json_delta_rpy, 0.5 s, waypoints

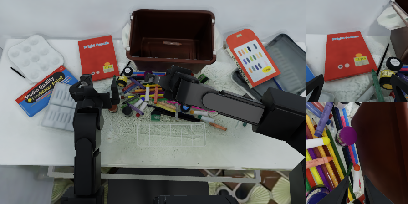R 461 -9 65, 60 26 -75, 80 -26 55, 22. L 439 223 77, 93 0 -38, 0 -100 2, 99. Camera 138 47 731, 33 -1 -94, 0 -100 1

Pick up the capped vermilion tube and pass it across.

{"right": {"position": {"x": 29.5, "y": -11.9, "z": -44.1}, "rotation": {"roll": 0.0, "pitch": -0.5, "yaw": 0.4}}}
